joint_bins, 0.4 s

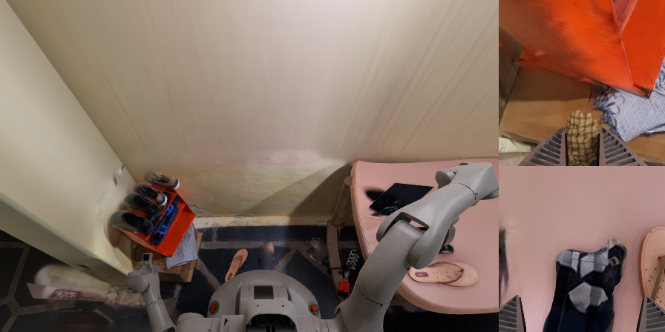R joints 104 -6 117 -74 -118 -63 -48, 354 -652 817, 0 -32 -95, -98 -17 5, 119. L joints 63 17 -39 -104 35 59 -58, 368 623 294, 46 18 -87, 11 -98 -14, 32. Camera -60 32 1655, 66 3 -75, 2 -100 -3

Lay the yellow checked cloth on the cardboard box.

128 128 128 128 128 128 128 255 107 140 124 173 122 109 137 61
